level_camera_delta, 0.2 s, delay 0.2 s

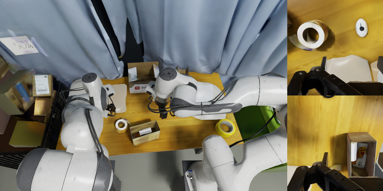R 87 889 430, -3 100 2, 22 2 -97, 87. L -239 959 457, 1 100 -1, -96 1 26, 87. Camera 1127, 0 86 51, 100 0 0

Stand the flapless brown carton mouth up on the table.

R498499500498496497501 L500500500500500500499
